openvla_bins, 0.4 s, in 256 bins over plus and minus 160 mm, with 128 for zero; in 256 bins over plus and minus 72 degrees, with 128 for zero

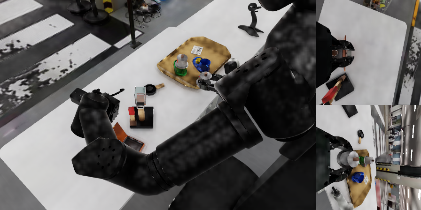R 236 -129 1134, -55 -31 78, 80 -48 37, 56. L -234 115 934, -24 50 83, 44 -70 55, 24. Camera 918, 0 -62 -79

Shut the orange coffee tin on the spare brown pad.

149 103 138 129 129 131 41 128 128 128 128 128 128 50
